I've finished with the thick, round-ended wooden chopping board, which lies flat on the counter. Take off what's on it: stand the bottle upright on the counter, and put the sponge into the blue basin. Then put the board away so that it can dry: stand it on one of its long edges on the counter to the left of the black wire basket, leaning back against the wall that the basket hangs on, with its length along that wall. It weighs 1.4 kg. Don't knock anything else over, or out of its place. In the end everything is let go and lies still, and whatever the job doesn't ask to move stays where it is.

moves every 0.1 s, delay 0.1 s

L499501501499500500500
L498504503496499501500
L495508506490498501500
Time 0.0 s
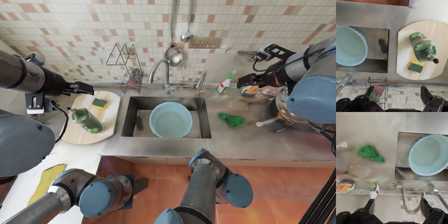C562 R583594335496588547400498496088 L413596325496589545400498495087

L491514510484496502500
L486520513477495502500
L482526516470493502500
L477532518465492501500
L472538519460490499500
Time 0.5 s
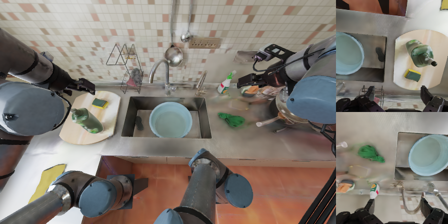C562 R583594335496588547400498496088 L410601328493596528400495492087

L467543518456489497500
L462547517453487495500
L458550515451485493500
L455553513450484490500
L453554510450483488500
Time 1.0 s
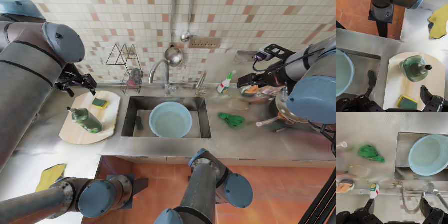C562 R583594335496588547400498496088 L400613333495598482402492483087

L452555508451482486500
L452554505453481485500
L454552502456481484500
L457549500460482484500
L461544499465483485500
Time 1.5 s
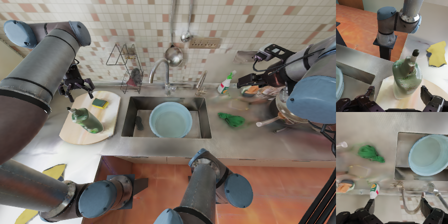C562 R583594335496588547400498496088 L386629336515577438405493468087

L466538498470485486500
L472531498476487489500
L479523498482491491500
L486515499489494494500
L492509499493497497500
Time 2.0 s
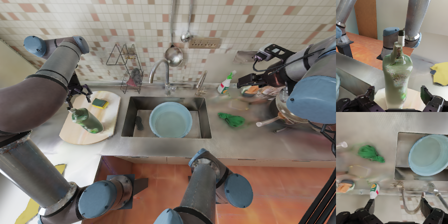C562 R583594335496588547400498496088 L376641335535551422410494456087

L495505500497498498500
L498503500
L499502500
hold
hold
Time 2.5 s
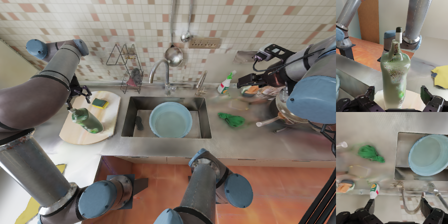C562 R583594335496588547400498496088 L375642335537549421411495455087

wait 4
L502502496
L508509486
L515517472500501500500
L522524458
L526527451
L523525454
L517518466
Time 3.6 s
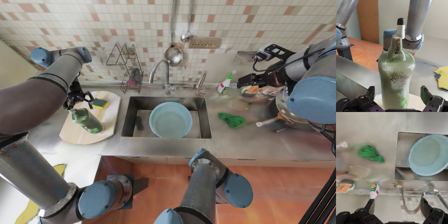C562 R583594335496588547400498496088 L380648325537548421411495455087

L511511478
L506505488
L504502494
L502500497
L501500498
